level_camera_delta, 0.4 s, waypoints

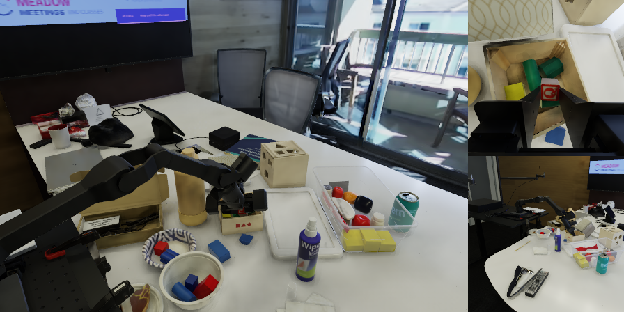R 20 585 741, 25 84 49, 97 -20 -15, 24. Camera 638, 0 46 89, 100 1 0

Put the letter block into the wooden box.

R500503500500499500512
